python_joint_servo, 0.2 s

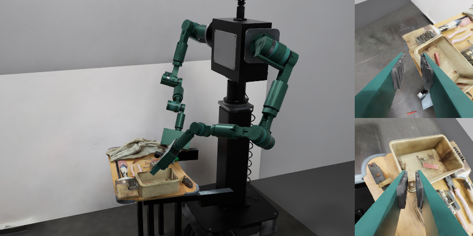R joints -65 99 35 -55 2 39 5, 354 87 112, 39 50 -77, 89 -41 19, 13. L joints 62 65 -31 -82 -12 45 -42, 488 233 160, 53 -35 -77, -55 -84 0, 25. Camera 900 1677 966, -32 -88 -34, -94 34 0
right.servo_j([-1.132, 1.723, 0.606, -0.960, 0.036, 0.676, 0.092])
right.gripper.move(0.013)
left.servo_j([1.087, 1.141, -0.543, -1.430, -0.204, 0.788, -0.725])
left.gripper.move(0.025)

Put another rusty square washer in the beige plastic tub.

right.servo_j([-0.995, 1.781, 0.570, -0.595, 0.313, 0.393, -0.204])
right.gripper.move(0.008)
left.servo_j([1.089, 1.135, -0.545, -1.429, -0.207, 0.780, -0.723])
left.gripper.move(0.024)
